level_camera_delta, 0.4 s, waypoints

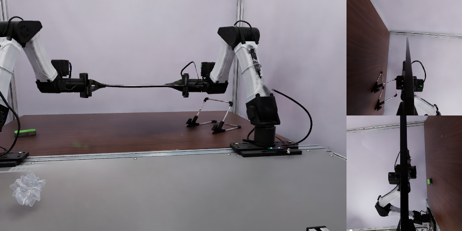R -22 97 1236, -100 0 8, 0 100 -8, 4. L -304 99 1228, 81 5 59, 1 -100 8, 4. Camera 270, 0 18 98, 100 0 0

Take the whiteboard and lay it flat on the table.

R388549498504480502496 L397538447505482501496
